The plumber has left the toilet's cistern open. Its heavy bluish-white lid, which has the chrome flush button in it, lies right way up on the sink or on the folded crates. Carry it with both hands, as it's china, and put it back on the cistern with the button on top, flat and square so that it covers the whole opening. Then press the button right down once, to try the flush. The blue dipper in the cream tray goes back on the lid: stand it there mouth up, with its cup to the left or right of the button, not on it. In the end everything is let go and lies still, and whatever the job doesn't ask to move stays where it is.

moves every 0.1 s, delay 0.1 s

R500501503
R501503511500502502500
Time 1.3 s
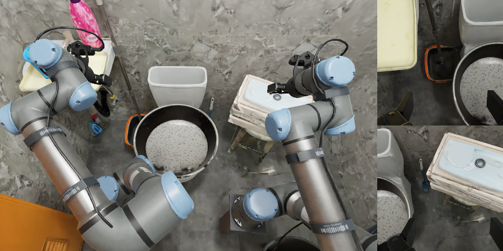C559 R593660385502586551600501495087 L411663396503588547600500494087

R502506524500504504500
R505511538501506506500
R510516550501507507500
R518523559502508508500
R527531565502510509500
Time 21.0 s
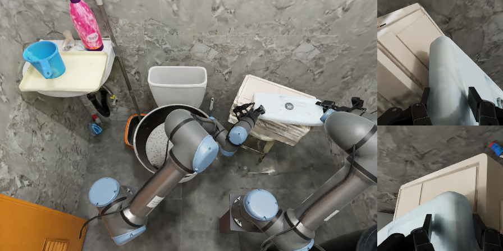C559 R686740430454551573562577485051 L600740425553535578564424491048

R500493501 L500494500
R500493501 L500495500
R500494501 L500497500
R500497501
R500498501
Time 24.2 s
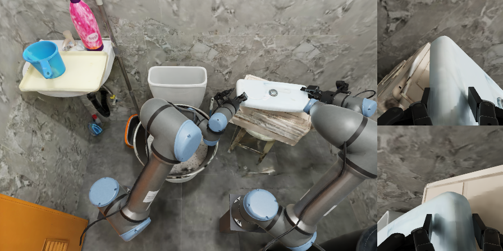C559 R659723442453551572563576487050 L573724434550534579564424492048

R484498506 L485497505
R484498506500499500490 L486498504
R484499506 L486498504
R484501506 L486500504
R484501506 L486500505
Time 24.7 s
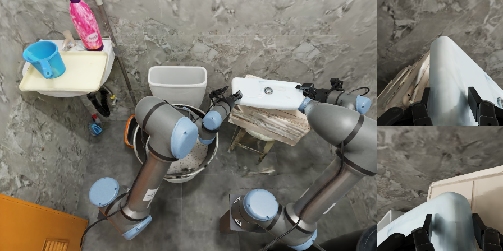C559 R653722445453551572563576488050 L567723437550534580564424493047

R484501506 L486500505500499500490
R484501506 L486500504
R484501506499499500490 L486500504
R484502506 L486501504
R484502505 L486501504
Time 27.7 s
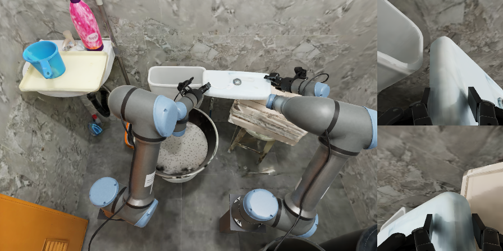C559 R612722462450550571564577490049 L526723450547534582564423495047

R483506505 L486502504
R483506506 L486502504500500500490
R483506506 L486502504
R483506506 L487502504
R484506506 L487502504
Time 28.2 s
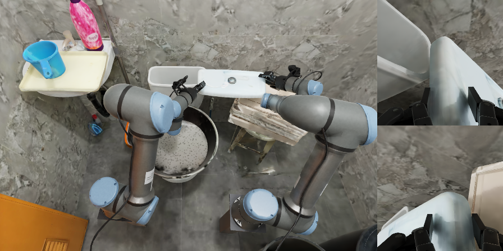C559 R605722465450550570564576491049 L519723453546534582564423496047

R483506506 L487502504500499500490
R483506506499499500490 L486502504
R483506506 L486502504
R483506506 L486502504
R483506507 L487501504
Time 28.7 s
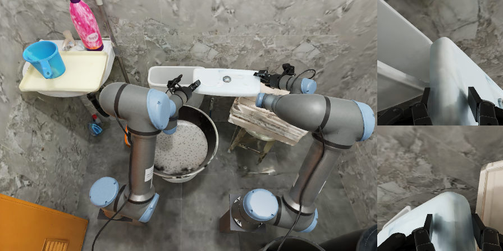C559 R598722467449551570564576491049 L512723455545534583564423496047

R483505507 L487501504
R483506507 L487501504
R483506506499499500490 L487501503
R484506507 L488501503
R484505507 L488501503500500500490
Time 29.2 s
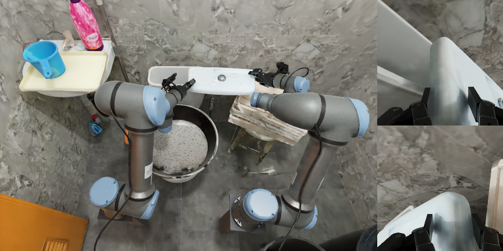C559 R592722470449551569564576491049 L506724457545534583564423497047

R484506507 L488501504
R483505506 L487501504
R483506506500499500490 L487501504
R483506506 L487501504
R483506507 L487502504499500500490
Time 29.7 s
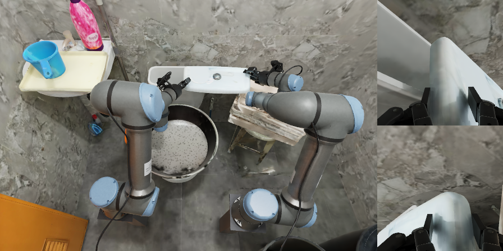C559 R585723473449551569564576492049 L499724459544534583564423497047

R483506507 L487501504
R483505507 L487502503
R483505506 L487502504
R483505506499499500490 L487502504
R483505507 L487502504
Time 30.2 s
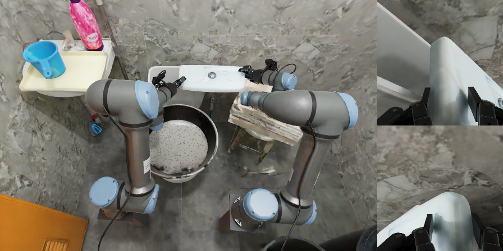C559 R578723476448551569564576492049 L492724462544534583564423498047

R483506507 L487502504500500500490
R483506506 L488502503
R484506506 L488502503
R483506506 L488502503
R483506507499499501490 L487502504499500500490
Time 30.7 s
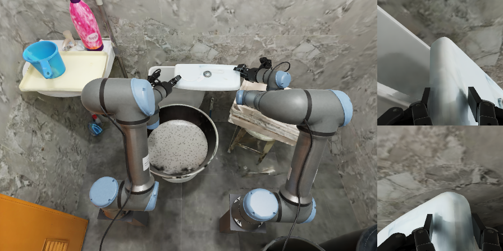C559 R572723478448551569564576493049 L486724464543534584564423498047

R483506507 L488503504
R483505507 L487502504
R483505506 L487502504
R483505506 L487503504
R483505506 L488503504
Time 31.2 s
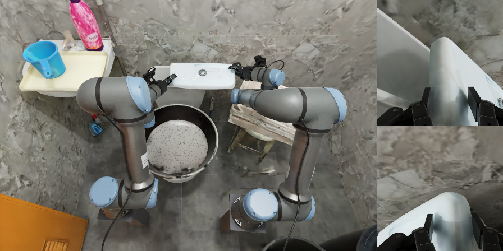C559 R565723481447551568564577493049 L479724466542534584564424499047

R483505507500499500490 L488503504500500500490
R483505507 L488503504
R483505507 L487503504
R483505506 L487503504
R483506506 L488503505
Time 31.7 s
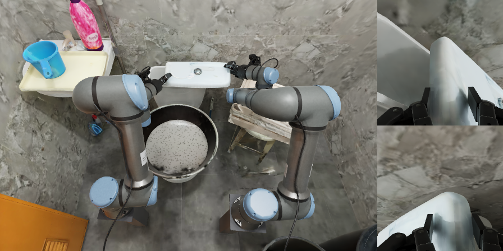C559 R558723484446550568564577494049 L472724468542534584565424499047

R484506507 L488503505499500499490
R483505507499499499490 L488503505
R483505507 L487503505
R483506506 L487503505
R483507506 L487503505500500500490
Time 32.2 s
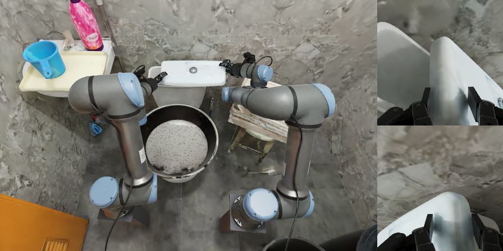C559 R551723487446551567564576494049 L465724470542534584564423500047

R483507506 L488503504
R483506506 L488503505
R483506506 L487502505
R483506506499499500490 L488503505
R483506507 L487503505
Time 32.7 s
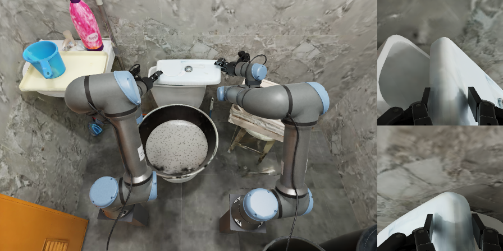C559 R544724490446551567564576495049 L459724473541534585564423500047

R483506506 L488503505499500500490
R483508506 L488504505
R483509506 L488506504
R482509506 L487506505
R483510506 L488507504
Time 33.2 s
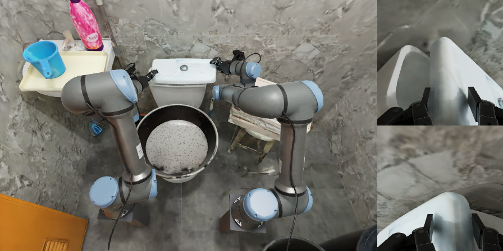C559 R537725493445551567564576495048 L452725475540534585565424501047

R484510506500499500490 L489507504500500500490
R485509506 L490506504
R489508504 L494505503
R490508503 L494505503
R490510502 L495507502
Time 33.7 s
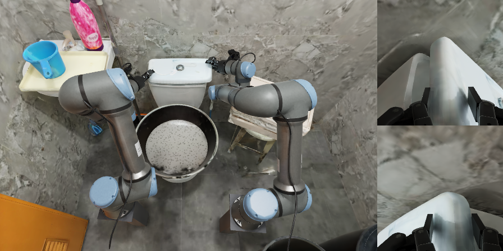C559 R532726495445550566564576496048 L447727477539534585565424501047

R489510503 L494507503
R490510503 L495507502
R491509503 L495506502
R492509502 L497506502
R495509501 L499507501
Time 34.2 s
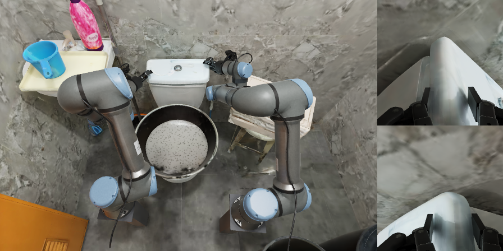C559 R529728497445550566564576496048 L443729478539534585565424501047

R498510501 L500508500
R499510500 L500508500
R501510500 L500507500
R501509500 L500507500
R502510500 L500507500
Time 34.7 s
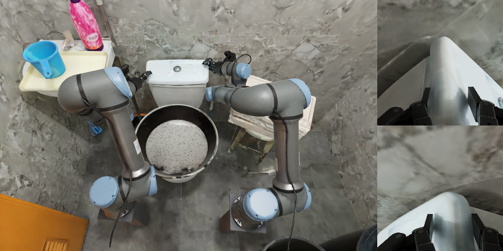C559 R528730497445550566564576496048 L443731478540534585565424501047

R502510500 L499506500
R503509500 L499505500
R503508500 L499505500
R503509500 L499506500
R503509500 L499506500
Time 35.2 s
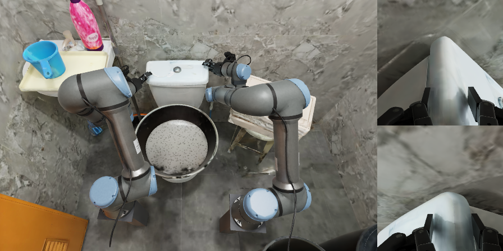C559 R528731497444550566564577496048 L442732478540534585565424500047

R503509500 L499506500
R503509500 L499505500
R503510501 L499506500
R503509501 L499506501
R504510501 L499506501
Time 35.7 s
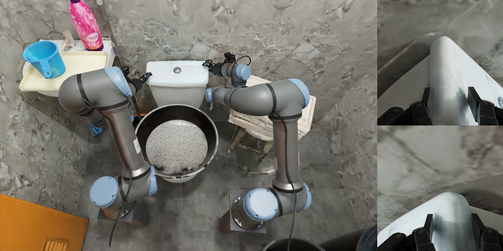C559 R528732497444550566564577496048 L442733478540534585565424500047

R504508501 L499505501
R504509501 L499505500
R503508501 L499505500
R503507501 L499505500
R503506501 L499504500
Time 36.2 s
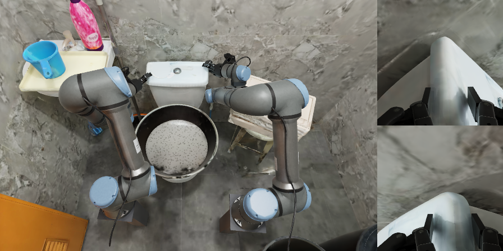C559 R528734497444550566564577496048 L442734478540534585565424500046

R504506501 L500504500
R504506501 L500504500
R504506501 L500504500
R503506500
R503506500
R503505500
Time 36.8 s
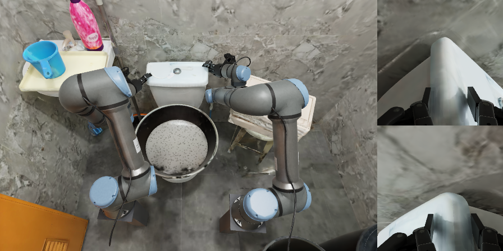C559 R528734497444550566564577496047 L442735478540534585565424500046

R502504501
R502503501
R502502501
hold
hold
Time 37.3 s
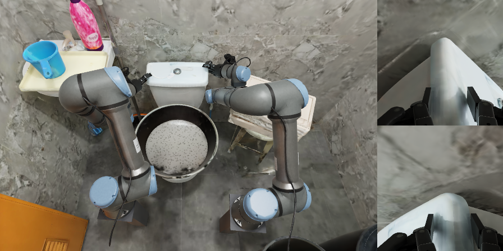C559 R528735497444551566564576496047 L442735478540534585565424500045

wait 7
R501501500499500500540 L501501499500500499540
R501501500499500500540 L501501499500500499540
R501501500499500500540 L501501499500500499540
R499501500500499500531 L500501500499500500533
R499501499500499500517 L500501500499500500521
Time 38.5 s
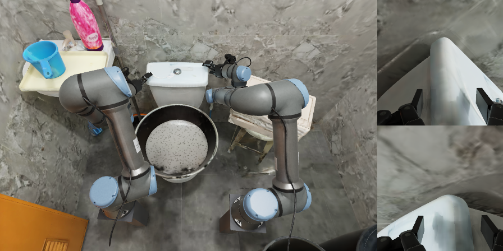C559 R529735497445551566564576495070 L442735478540534585564423500065

L500500500500500500510
R500502499
hold
hold
hold
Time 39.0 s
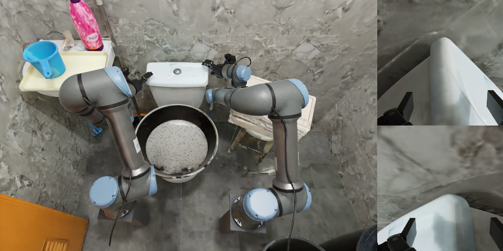C559 R529735497444551566564576496087 L442735478540534585564423500087

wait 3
R506501500 L496500497
R511500499 L492499494
R514498496 L493496490
R512494492 L497492489
R510489490 L500490487
R509486490 L499491487
R509486490 L500490488
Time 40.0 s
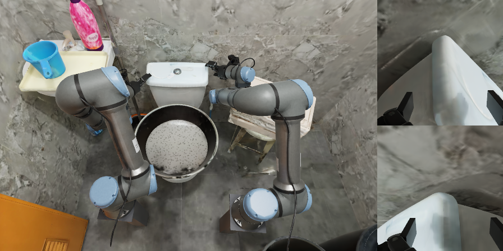C559 R534735494444552565565576495087 L440734473540534585564423501087

R509485490 L500490489
R508483491 L500488489
R507482492 L500488490
R506481494 L500486491
R506480495 L501486493
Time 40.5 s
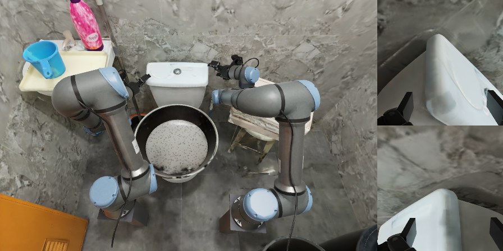C559 R537731490444551565565576495087 L441730469540534585564423501087

R504479496 L500485494
R504479496 L501485495
R503479497 L501484495
R504479497 L501484495
R503479497 L501484495
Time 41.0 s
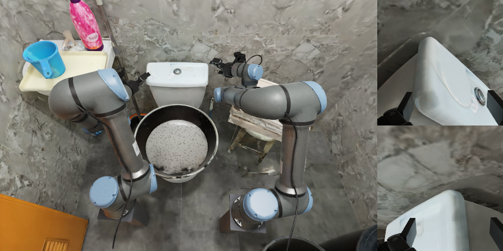C559 R539724488444551565565576495087 L441723466540534585564423500087

R504479497 L500485495
R502485498 L500490497
R502490499 L500495499
R500494500
R500494500
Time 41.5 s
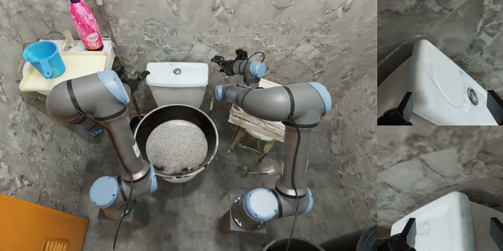C559 R540719487444551565565576495087 L441719464540534585564423500087

R500494500
R500496500
R500498500
hold
hold
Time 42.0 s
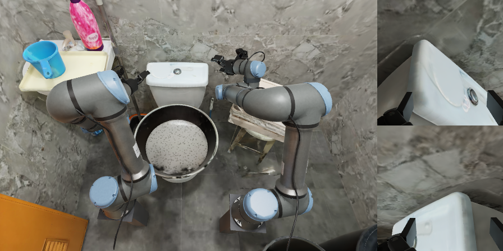C559 R540718487444551565564576496087 L441719464540534585564423500087

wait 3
R496500502500500498500
R483502508499499494500
R464505514499497486500
R446506517499494479500
R434507515500491473500
R426503510500489469500
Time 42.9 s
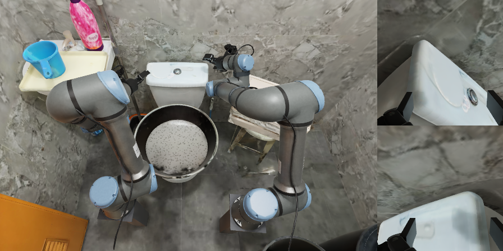C559 R527720491452561562578563498087 L441719464540534585564423500087

R422499502501487466500
R424495494501485466500
R431490488502484467500
R441487485502485471500
R455488485502488477500
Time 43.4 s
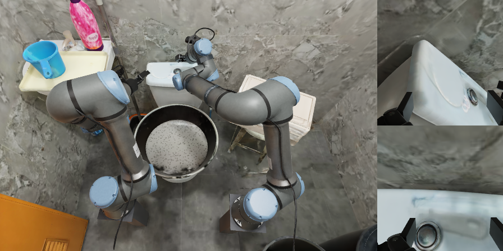C559 R495718491476579556597517518087 L441719464540534585564423500087

R472490489501492486500
R487495495501497493500
R496498499
hold
hold
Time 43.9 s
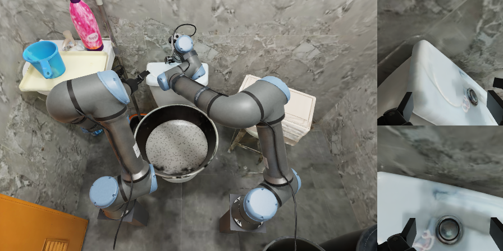C559 R485715487485582555596499527087 L441719464540534585564423500087

hold
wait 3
R500505499500500500460
R500509499500500500460
R500513499500500500460
R500515500499500500460
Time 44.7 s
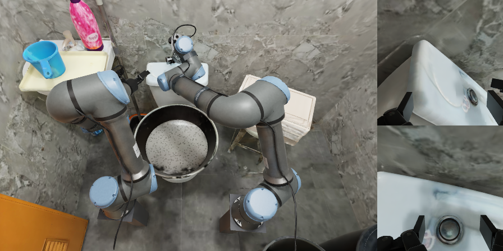C559 R485716487485582556596500527060 L441719464540534585564423500087

R500514500499500500460
R500513500499500500460
R501513500500500500472
R502514500500500500489
R502513500
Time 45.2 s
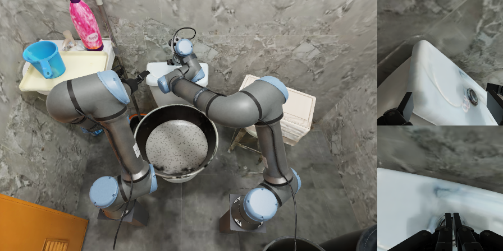C559 R484720487484582555596500527002 L441719464540534585564423500087

R502512500
R501512500
R501511500
R501510500
R501510500
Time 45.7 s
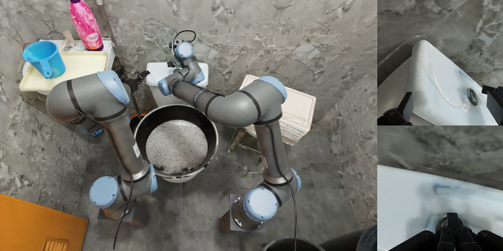C559 R485723487484582556596500527000 L441719464540534585564423500087

R501510500
R501509500
R501507500
R501507500
R501508500
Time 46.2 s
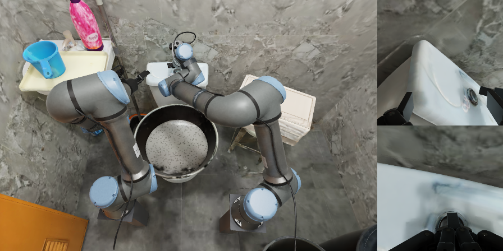C559 R485725487484582556596500527000 L441719464540534585564423500087

R501508500
R501508500
R501507500
R502507500
R502507500
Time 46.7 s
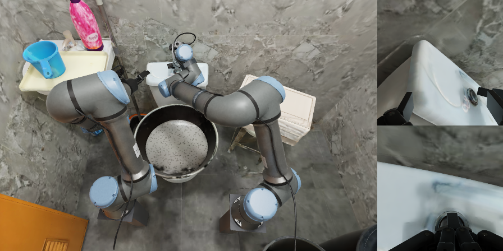C559 R484726487484582556596500527000 L441719464540534585564423500087

R502508500
R501508500
R501508500
R501507500
R501506500
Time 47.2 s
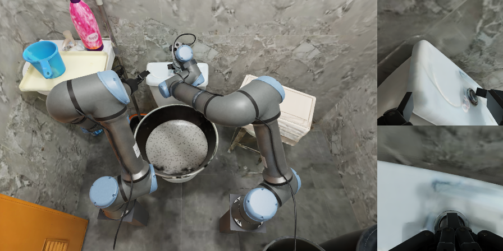C559 R485727487484582556596500527000 L441719464540534585564423500087

R501506499
R501507499
R501506500
R501504500
R501503500
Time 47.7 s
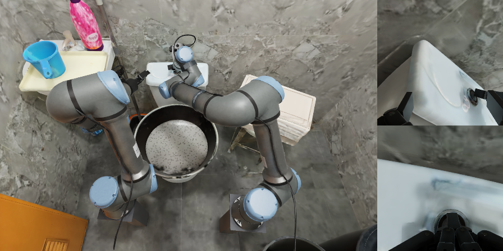C559 R485729487484582556596500527000 L441719464540534585564423500087

R501502500
R501502500
R501502500
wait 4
R500502500
R500503500
R500503500
R500503499
R500503499
